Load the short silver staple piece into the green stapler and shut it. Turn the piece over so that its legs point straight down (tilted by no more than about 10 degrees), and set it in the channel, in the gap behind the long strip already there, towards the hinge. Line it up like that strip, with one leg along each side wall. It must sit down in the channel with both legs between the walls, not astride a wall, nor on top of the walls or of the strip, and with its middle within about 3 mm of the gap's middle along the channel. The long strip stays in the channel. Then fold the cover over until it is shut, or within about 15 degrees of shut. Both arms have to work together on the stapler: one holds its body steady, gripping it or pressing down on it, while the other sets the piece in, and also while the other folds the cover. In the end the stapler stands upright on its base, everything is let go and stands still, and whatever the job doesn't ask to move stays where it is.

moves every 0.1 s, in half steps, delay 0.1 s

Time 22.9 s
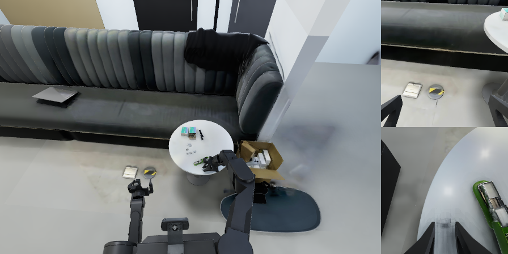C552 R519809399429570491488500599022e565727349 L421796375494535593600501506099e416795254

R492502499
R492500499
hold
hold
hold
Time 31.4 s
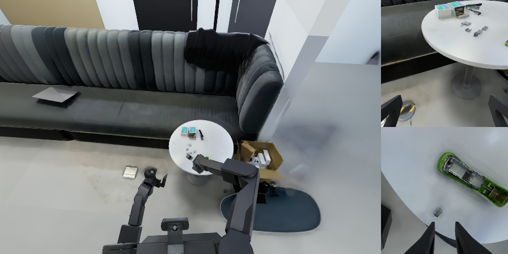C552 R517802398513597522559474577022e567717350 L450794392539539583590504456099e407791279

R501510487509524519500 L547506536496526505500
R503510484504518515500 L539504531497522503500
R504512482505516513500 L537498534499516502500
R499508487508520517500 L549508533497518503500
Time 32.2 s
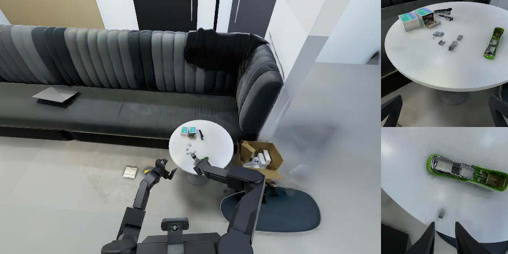C552 R517802397502593536582478553022e575724345 L468795404555543572578505438099e411785299

R503512484504518515500 L565510536
R506510487506520516500 L563508541
R504508486506518516500 L565506540
R507508485506520516500e523542473 L561508534
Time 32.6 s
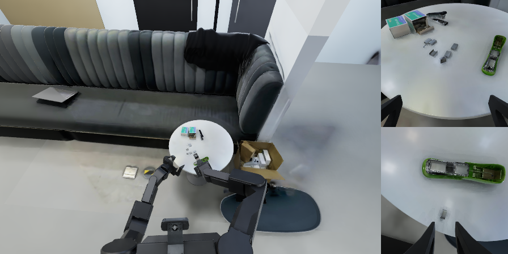C552 R517803396498591542589483542022e578729343 L480797411555543572578504438099e419783307

R506508487508520517500e521544472 L549512528
R506510487506518516500 L540514522
R508508488502512510500 L528508515
R505508494504514511500 L526506511
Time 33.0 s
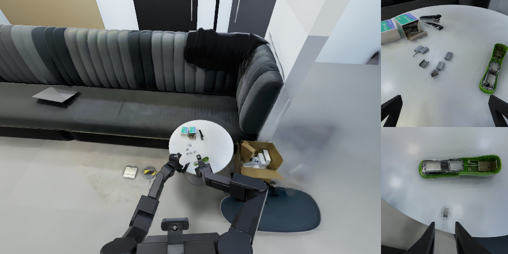C552 R517803395494588548594489531022e580735339 L488799415555543571578503437099e424781312

R507512494507518514500 L521508512
R505516489501514512500 L520506509
R506520487500510509500 L518506504e498488514
R505514498503512508500 L514508504e494490513
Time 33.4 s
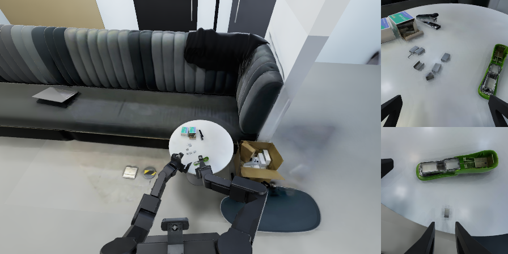C552 R517803395493584553597494522022e581739337 L490801416555543572579503438099e426780314

R506516496501512507500 L511508500
R504520495501510507500 L498512505
R503520497500512509500 L499512506
R502522496499510506500 L502512505
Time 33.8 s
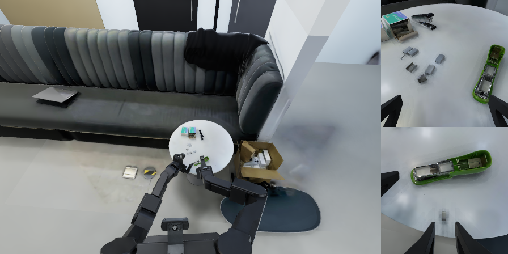C552 R518805395493582556599498516022e581742335 L492803416556543571578503437099e426779314

R502516496498506504500 L503506503
R504512500 L500498504
R509512500 L502494505
R509512500 L502494505
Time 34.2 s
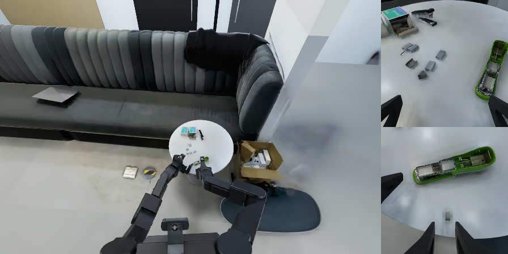C552 R517805395492582557599500515022e581744334 L492804416556543571578503437099e426779315

R509512500 L502494505
R509512500 L500496504
R505512498
R503506497
hold
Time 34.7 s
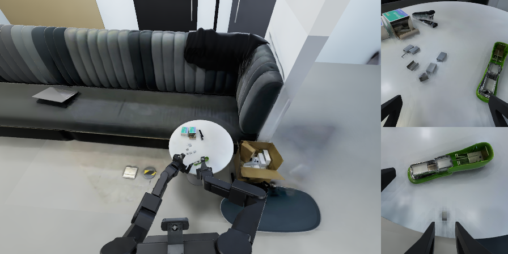C552 R518807395493583556599500513022e581745334 L492804416555543571578504437099e426779315

hold
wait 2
R499504502 L503502503
R498506504 L504504506
R498508504 L508506506
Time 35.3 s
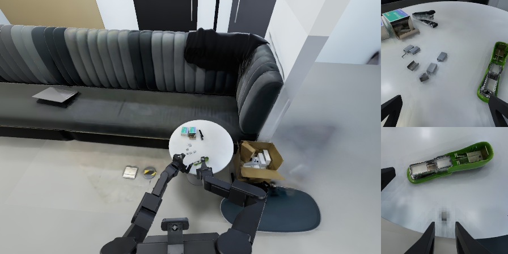C552 R518807395493583556599500513022e581745334 L492804417555543571578504437099e427778316

R498508504 L511506505
R497508503 L514506504
R499508502 L512506503
R499508502 L510506502
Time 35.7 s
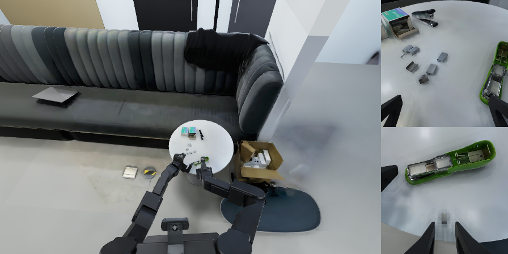C552 R518808396493583556599500512022e580746334 L493805418555543571578504437099e427777317

R499508502 L509508500e496492509
R499508502 L509508500e493492510
R497508501 L507508499
R499506502 L492510503
